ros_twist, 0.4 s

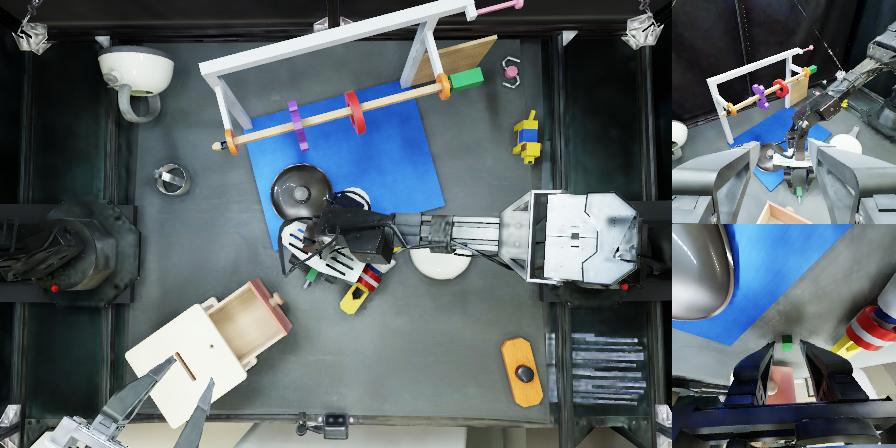R -36 40 17, -30 16 -94, -51 -86 2, 34. L -128 149 394, 81 -47 -34, -50 -87 1, 40. Camera 3 -10 870, 6 1 -100, 0 -100 -1

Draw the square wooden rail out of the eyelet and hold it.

right_twist: {linear: {x: 0.017, y: 0.007, z: 0.060}, angular: {x: -0.02, y: -0.26, z: 0.28}}
right_gripper: {position: 0.029}
left_twist: {linear: {x: 0.000, y: 0.000, z: 0.000}, angular: {x: 0.00, y: 0.00, z: 0.00}}
left_gripper: {position: 0.040}
